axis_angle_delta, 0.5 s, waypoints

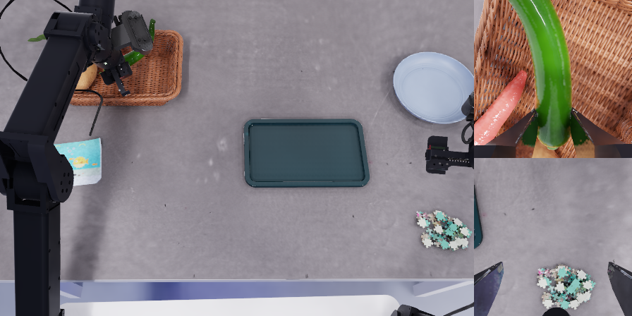R 282 -416 179, 31 -15 -94, -17 -98 10, 88. L 577 236 79, 41 -1 -91, -84 -39 -38, 26. Camera -4 -3 848, 41 -2 -91, -3 -100 1

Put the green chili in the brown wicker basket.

right position: 0.0 0.0 0.0
left position: -0.3 0.1 -2.9; rotation: 0.67 0.55 -0.50 5.1; gripper: 1.6
